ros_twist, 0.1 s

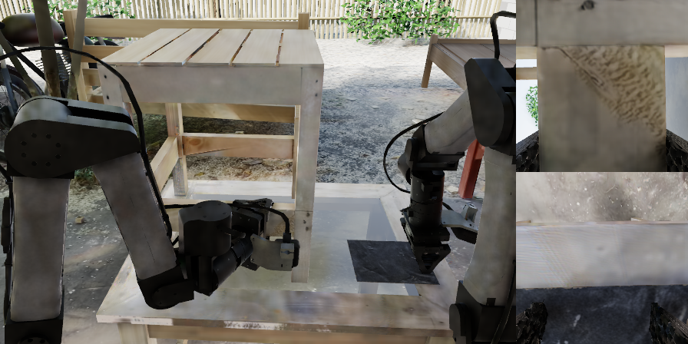R 281 -336 16, -3 -12 -99, -100 9 1, 70. L 246 -14 137, 87 -49 -5, -4 3 -100, 60. Camera -367 -1 540, 89 0 -45, 0 -100 0

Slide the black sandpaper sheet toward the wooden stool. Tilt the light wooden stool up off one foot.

right_twist: {linear: {x: -0.016, y: 0.019, z: -0.016}, angular: {x: 0.00, y: 0.00, z: 0.00}}
right_gripper: {position: 0.070}
left_twist: {linear: {x: 0.000, y: 0.000, z: 0.000}, angular: {x: 0.00, y: 0.00, z: 0.00}}
left_gripper: {position: 0.020}
